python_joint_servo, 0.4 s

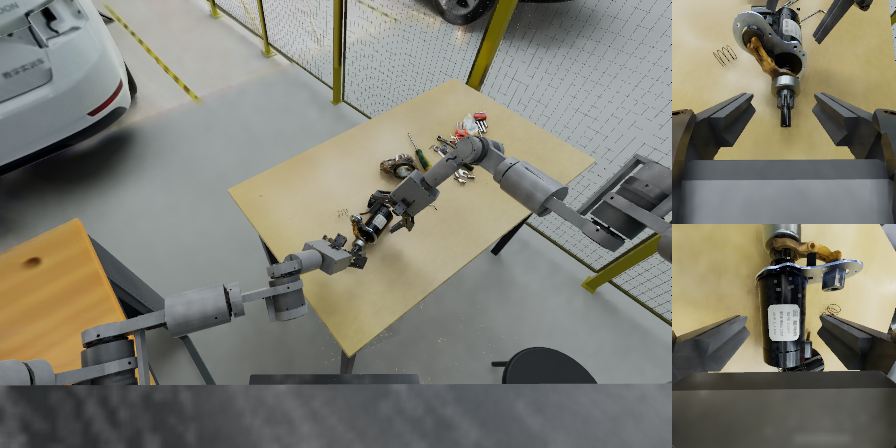R joints 150 -74 -134 -33 78 66 -130, 674 -145 66, 6 45 -89, 54 73 41, 74. L joints 61 106 -38 -60 14 47 -51, 571 -49 68, 54 -43 -72, -57 -82 6, 65. Torso joints 22. Base. Camera 108 -1 869, 57 0 -82, 0 -100 0
right.servo_j([2.618, -1.290, -2.343, -0.571, 1.361, 1.159, -2.260])
right.gripper.move(0.074)
left.servo_j([1.073, 1.852, -0.663, -1.055, 0.243, 0.826, -0.885])
left.gripper.move(0.065)
torso.move(0.022)
base.move(0.000, 0.000, 0.000)

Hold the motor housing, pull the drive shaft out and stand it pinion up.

right.servo_j([2.629, -1.344, -2.353, -0.465, 1.367, 1.125, -2.321])
left.servo_j([1.006, 1.841, -0.575, -0.937, 0.217, 0.748, -0.990])
left.gripper.move(0.066)
